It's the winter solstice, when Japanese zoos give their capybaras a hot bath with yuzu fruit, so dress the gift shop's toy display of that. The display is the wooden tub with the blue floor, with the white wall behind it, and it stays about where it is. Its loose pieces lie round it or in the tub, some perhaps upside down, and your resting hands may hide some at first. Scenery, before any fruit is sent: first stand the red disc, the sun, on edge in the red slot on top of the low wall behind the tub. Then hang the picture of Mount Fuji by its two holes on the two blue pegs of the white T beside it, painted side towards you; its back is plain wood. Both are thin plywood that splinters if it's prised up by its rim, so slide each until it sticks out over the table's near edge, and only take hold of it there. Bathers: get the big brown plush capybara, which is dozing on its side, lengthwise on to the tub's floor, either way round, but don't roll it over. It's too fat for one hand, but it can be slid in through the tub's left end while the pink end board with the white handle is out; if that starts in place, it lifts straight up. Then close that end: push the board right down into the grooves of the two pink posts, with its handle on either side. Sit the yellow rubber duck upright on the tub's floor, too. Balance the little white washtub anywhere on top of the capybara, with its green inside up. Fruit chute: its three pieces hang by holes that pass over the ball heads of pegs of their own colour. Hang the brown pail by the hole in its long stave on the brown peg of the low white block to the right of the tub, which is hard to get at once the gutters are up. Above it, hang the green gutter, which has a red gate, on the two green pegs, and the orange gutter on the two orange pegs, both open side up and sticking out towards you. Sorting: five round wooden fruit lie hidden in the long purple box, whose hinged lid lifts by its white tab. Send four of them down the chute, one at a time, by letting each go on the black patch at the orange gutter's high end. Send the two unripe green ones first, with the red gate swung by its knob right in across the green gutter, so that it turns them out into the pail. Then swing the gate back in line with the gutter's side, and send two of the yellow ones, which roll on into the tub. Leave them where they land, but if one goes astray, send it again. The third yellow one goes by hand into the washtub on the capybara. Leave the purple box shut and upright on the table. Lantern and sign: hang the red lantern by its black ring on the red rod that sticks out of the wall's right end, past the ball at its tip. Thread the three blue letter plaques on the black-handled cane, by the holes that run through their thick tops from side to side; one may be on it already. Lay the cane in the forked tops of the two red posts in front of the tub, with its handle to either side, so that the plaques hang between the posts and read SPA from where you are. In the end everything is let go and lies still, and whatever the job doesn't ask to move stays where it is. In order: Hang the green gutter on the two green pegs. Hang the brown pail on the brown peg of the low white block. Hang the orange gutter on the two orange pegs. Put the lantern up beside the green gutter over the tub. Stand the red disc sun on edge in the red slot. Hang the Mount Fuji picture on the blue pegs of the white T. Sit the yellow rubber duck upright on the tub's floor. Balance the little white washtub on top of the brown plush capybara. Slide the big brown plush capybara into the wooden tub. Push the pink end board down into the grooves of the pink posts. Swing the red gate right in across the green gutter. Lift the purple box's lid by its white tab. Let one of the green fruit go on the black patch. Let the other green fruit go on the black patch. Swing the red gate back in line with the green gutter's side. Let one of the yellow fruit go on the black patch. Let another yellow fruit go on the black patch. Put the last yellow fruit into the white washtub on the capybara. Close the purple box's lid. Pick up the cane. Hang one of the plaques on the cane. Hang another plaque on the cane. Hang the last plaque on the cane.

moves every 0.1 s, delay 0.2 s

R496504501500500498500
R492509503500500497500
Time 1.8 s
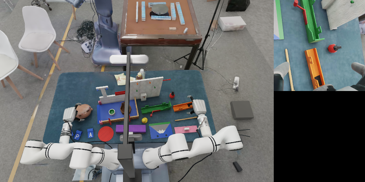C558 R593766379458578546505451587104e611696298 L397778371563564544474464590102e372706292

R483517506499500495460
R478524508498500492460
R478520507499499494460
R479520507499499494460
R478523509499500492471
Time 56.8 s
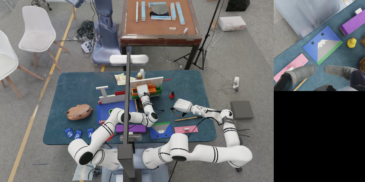C558 R565755356474594478419491559014e611697278 L520769407550579535469478593005e479702332

hold
L501499501
L500499502499500501500
L500499505497501501500
L500498507497501501500
L498498507
L498500506499500500500
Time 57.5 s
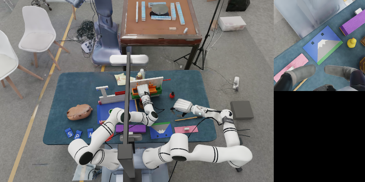C558 R565755356474594478419491559014e611697278 L520769409549581532471480594005e478701333

L497500507498501501500
L498499506
L498499506
L498501507
L498501508
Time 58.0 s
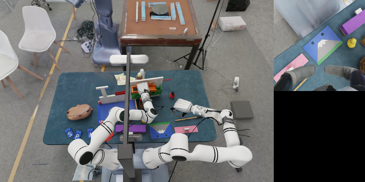C558 R565755356474594478419491559014e611697278 L520768411548582530472482594005e477701334

L498501508
L498500508
L498499507
L498499505
L498499503
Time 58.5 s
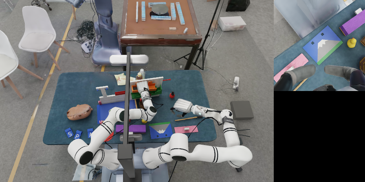C558 R565755356474594478419491559014e611697278 L519769414548582530472482594005e477702334

L499500502
hold
hold
hold
hold
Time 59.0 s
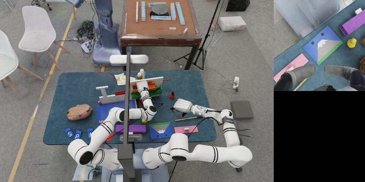C558 R565755356474594478419491559014e611697278 L519769415548582530472482594005e477702334

L499501500
L499502500
L499503500
L500504500
L500502500500500500523
L500501500500500500523
L500500500500500500513
L500500500500500500505
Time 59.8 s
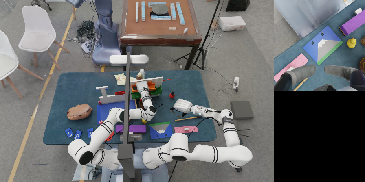C558 R565755356474594478419491559014e611697278 L519770415548582530472482594015e477703334

hold
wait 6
R504503504500502500500 L499496499
R507506509499505500500 L497492498
R514512517498509501540 L494483497
R518516522498512501540 L492478496
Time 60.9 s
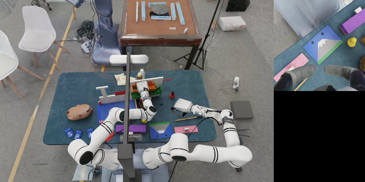C558 R567756358472593478423492563022e611698279 L518767414548582530472482594017e475700335

R516514519498510501538 L494480497
R515513519498510501521 L488482495
R517515523497512501512 L482482492499501499500
R518515522497512501505 L480481493
R517515522498511501505 L475488491499502500500
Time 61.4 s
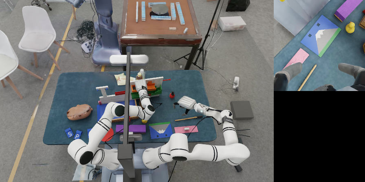C558 R576764369466592480438494578063e611702283 L512758411549582530472482595017e468689339

R519517523498512501505 L470494488498504500500
R518516522497512501500 L468497489498503500500
R516515522497511501500 L468500489498503500500
R515516523498512501500 L467505487498504500500
R515516522498512501500 L466506488498503501500
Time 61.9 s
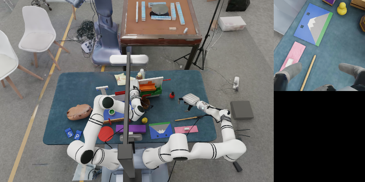C558 R585771380460590484456497590064e611705288 L499756405552582524478486596017e454680343

R513516522497511501500 L466505488498503501500
R511516523497512501500 L466504488499503500500
R509516522498511501500 L466505488499503500500
R506516522498511501500 L467506487498503501500
R503516523497512501500 L466506487498503501500
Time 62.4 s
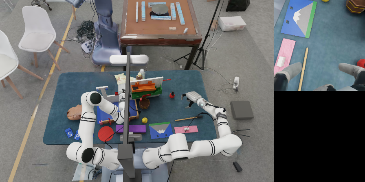C558 R591779391455589488474500597064e610708295 L484759399553583519483488598017e441677345

R502516522497511501500 L467506488498503500500
R499518524497513501500 L468506488498504500500
R497521528497515501500 L468505488498504500500
R496514520498509500500 L478504491
R493514520498509500500 L490502496
